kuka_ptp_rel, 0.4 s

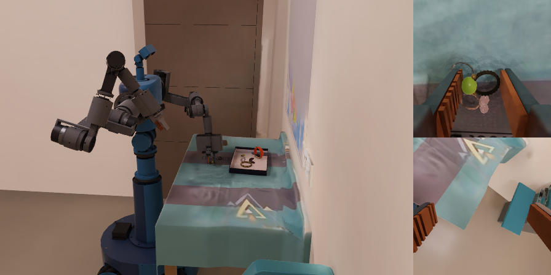R joints 74 -2 -113 106 126 -9, 217 -487 382, 57 0 -82, 48 -81 33, 68. L joints 9 106 -61 -76 86 18, 356 26 21, 9 -1 -100, -99 10 -9, 26. Camera 517 -1776 818, -10 93 -34, 99 10 0

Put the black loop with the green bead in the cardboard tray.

L: PTP_REL {A1 -7.75, A2 -1.83, A3 0.13, A4 -4.41, A5 -3.59, A6 1.62}
L: GRIP(22.8)
